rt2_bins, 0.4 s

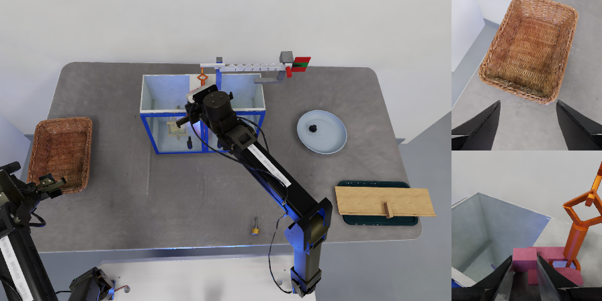R 493 28 307, 79 46 -41, 51 -86 1, 21. L 254 435 251, 57 26 -78, 42 -91 0, 53. Camera 7 -18 1002, 42 -6 -91, -3 -100 5

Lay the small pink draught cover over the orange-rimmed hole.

0 132 121 128 128 128 128 255 128 128 128 128 128 128 97
